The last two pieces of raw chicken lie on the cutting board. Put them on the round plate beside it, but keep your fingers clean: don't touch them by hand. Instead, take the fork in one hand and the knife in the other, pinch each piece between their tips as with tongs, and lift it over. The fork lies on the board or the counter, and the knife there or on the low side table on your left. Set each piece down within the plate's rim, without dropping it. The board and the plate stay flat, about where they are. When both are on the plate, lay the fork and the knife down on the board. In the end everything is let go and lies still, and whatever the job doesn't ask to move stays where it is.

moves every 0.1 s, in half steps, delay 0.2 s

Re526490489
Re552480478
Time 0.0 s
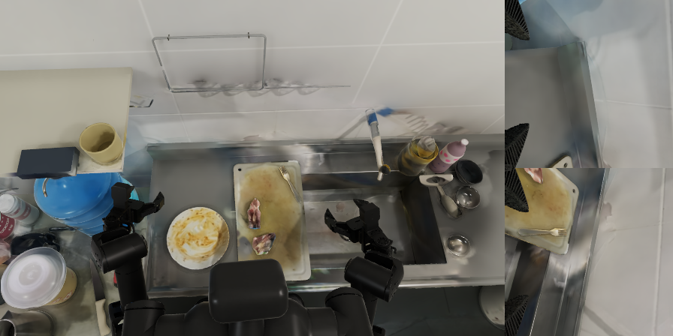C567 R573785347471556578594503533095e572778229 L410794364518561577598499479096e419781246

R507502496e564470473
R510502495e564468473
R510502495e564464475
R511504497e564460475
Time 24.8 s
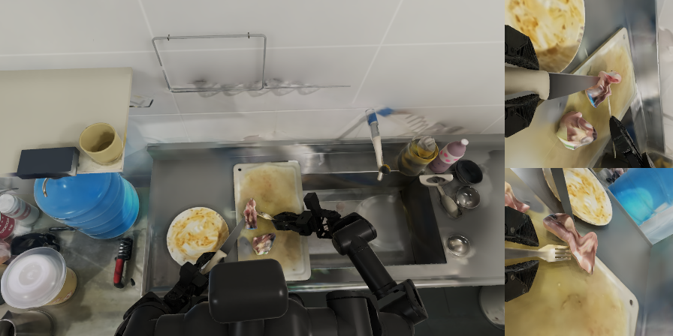C567 R520833343421556523552544573019e602766256 L471830309551554567583490445032e393752205

R496496499 L502496501
R496496499 L502496501
R497496497 L502496501
R496496499 L502496501
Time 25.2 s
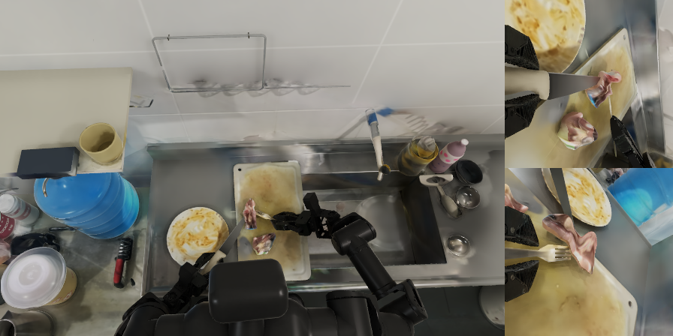C567 R520833343421556523552543574019e602766256 L471830309551554567583490445032e393751204

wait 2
R489496495500498500490 L493496496500498500490
R479492492 L484496491
R467490490499496502490 L473494486
R462488489 L467494484499498502490
R454490486499496502490 L460496480499496502490
R448488485 L457496477
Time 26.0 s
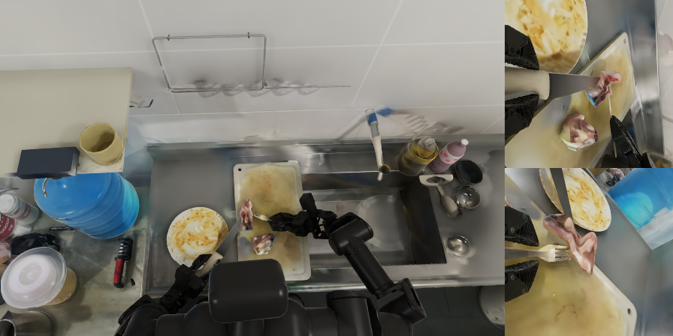C567 R516832341420556522551544574019e601766256 L467829307550554568584490446032e391748203

R444490483499494502490 L453498476500496500490
R445492481499494502490 L453500476
R446494484 L454500474499496502490
R448494485502496501490 L454500474e501466477
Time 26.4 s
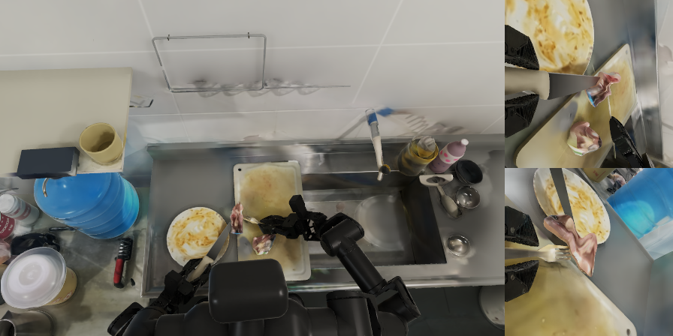C567 R506831338419556519549545575019e598769257 L458828303548554569585490449032e388741200

R448496485 L454502474498496501490
R448494486502496501490 L453500476
R448496485500494500490 L453502476500496500490
R448496485 L453504476
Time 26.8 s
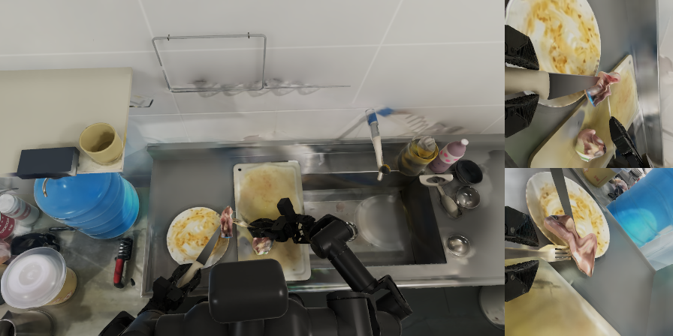C567 R496831334419556518547544576019e594771257 L450828298546554570587490451032e388734197

R448496486502496501490 L455504476499496502490
R448496486501496502490 L455504476
R448498485499496502490 L455504476500496500490
R448500485500496500490 L453504476e512484481
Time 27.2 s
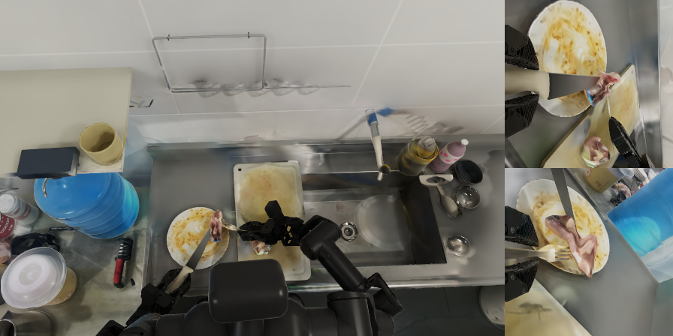C567 R486830331419556515545544578019e589774259 L441828294544554572588490453032e388729194

R452502486 L457504477499498502490
R453502488500496500490 L458504479499496502490
R457502489 L463506478
R459502490500496500490 L464504481
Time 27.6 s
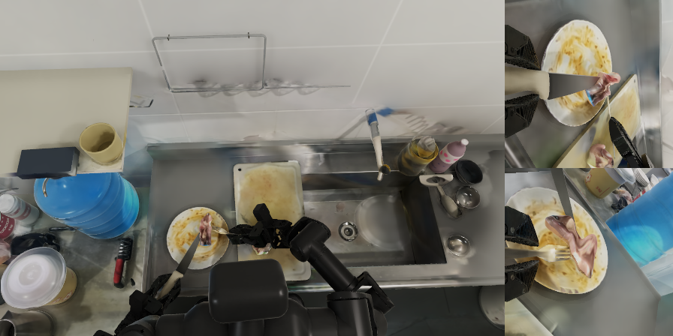C567 R477831328418556513543544579019e584776260 L432828289542554573589490456032e390726191

R464504489 L466506481499498502490
R465506492 L470506483
R469508491500498500490 L472508483
R471506493 L473506486502498501490
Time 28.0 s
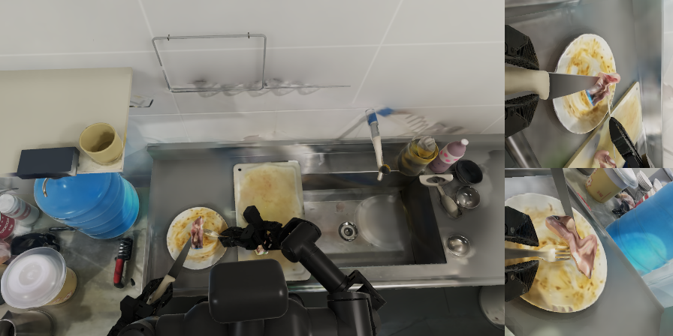C567 R469831325418556511541544580019e579778261 L425829286541554573590490458032e390724190

R474506496502498501490 L476506489e511506491
R476510495 L478508489
R480512496 L481510492
R482510497500498500490 L483510495
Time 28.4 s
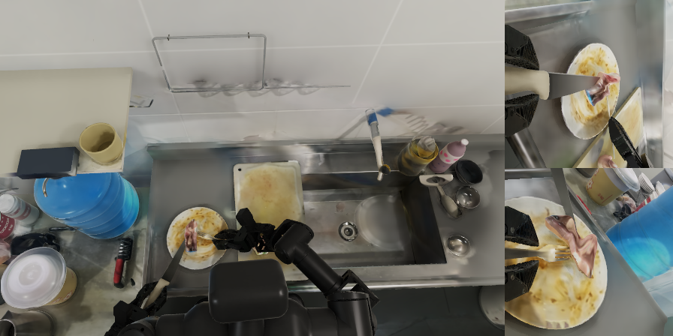C567 R464833323418556510540544580019e575779262 L420830283540554574591490459032e392725189

R490506499 L490506497
R494508500 L494506498
R494510500 L496508499500498500490
R494510500 L497508497
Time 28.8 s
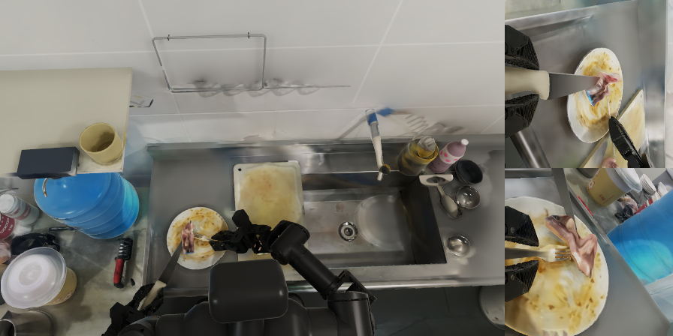C567 R461835323418556510539544581019e573779262 L417832282540554574591490459032e392726189

R496510501e505496512 L498508499
R498510501e507496512 L498510499
R501508502 L500508500
R503508503 L502508501
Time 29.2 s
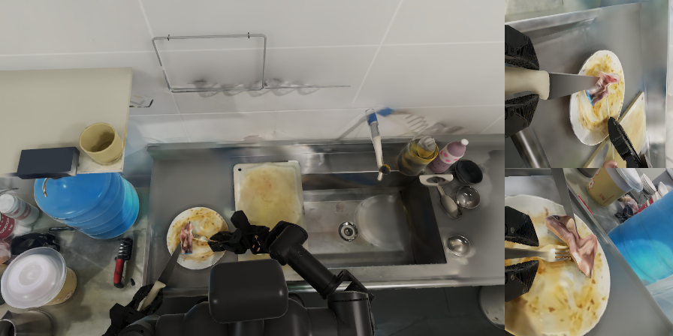C567 R459836322418556510539544581019e573779263 L417833282539554575591490460032e393727189

R501508502 L502508501
R501506502 L502506499
hold
hold
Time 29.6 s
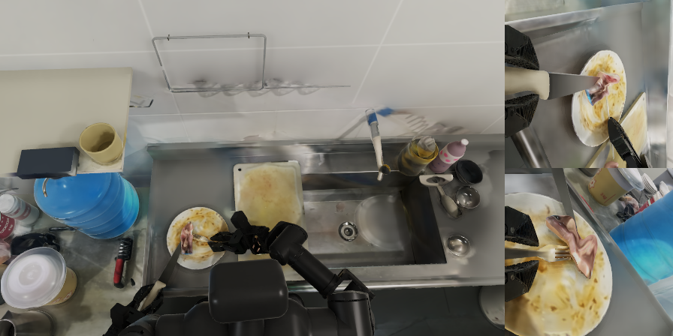C567 R459838322418556510539544581019e573779264 L417835282539554575591490460032e393728189

hold
hold
R507500504 L494500498
R511500505 L489500497
R521498508 L481498494
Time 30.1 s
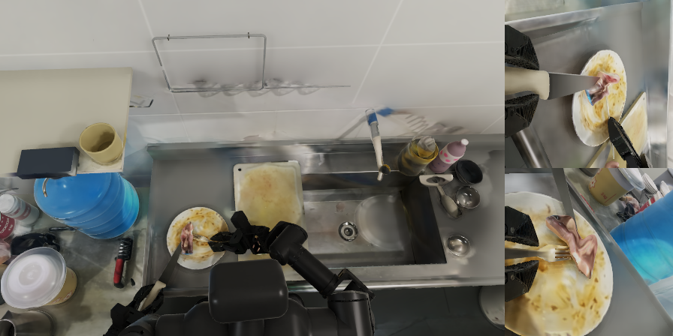C567 R460838322418556509539544581019e573779264 L417835282539554575591490460032e393729189

R527496508 L472498496
R522488511 L476482497
R514482508502500499490 L486466498499500502490
R519470512505496497490 L507444498
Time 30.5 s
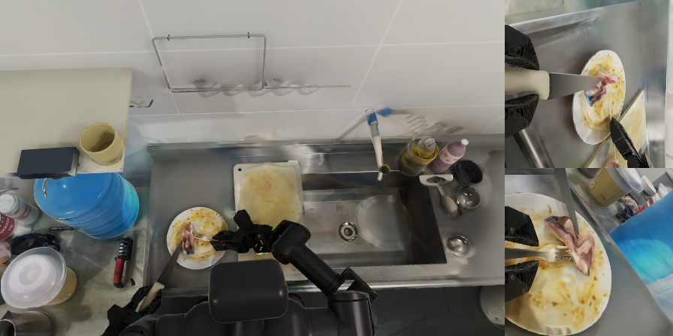C567 R462836323417555509538544581019e575778264 L415833281540553574590489459032e393727189

R532466518504492493490 L518434497500500500490
R548468527507484492490 L538444491500502500490e515450477
R555474531509478492490 L546460487502502501490e522466475
R556486529507480490490 L542470492502502501490
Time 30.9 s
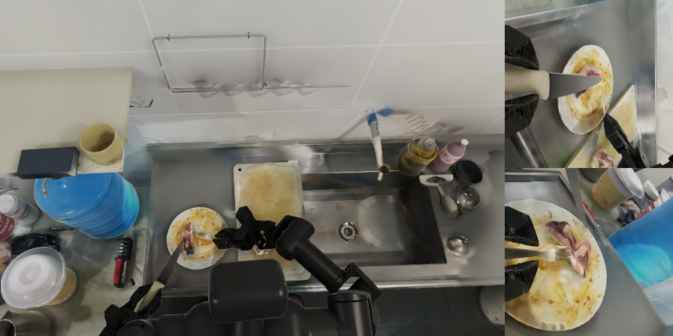C567 R465830324417556505534543584019e579776267 L419822280542553574589489456032e392718187

R558492530507478490490 L546478493501502502490
R563494527507474492490 L555484489501504502490
R553498531507482492490 L543488490
R554496529507482492490 L544492492500502500490e521498485
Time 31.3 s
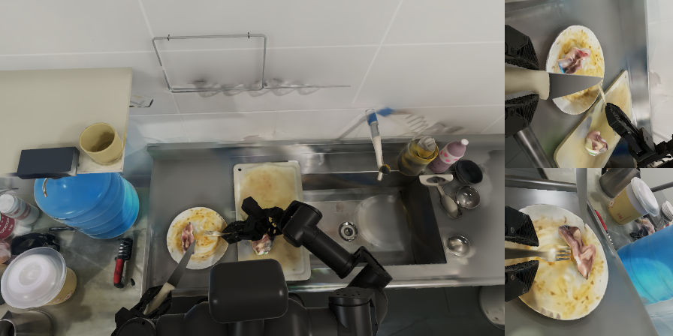C567 R474826327420559492520539590019e585770277 L431816278545551573587491452032e395713184

R557494525509476492490 L555494489501504502490e524502482
R550498529509484492490 L541494496
R550498528506482493490 L539496495502500501490
R558494524506474493490 L552498493501504502490
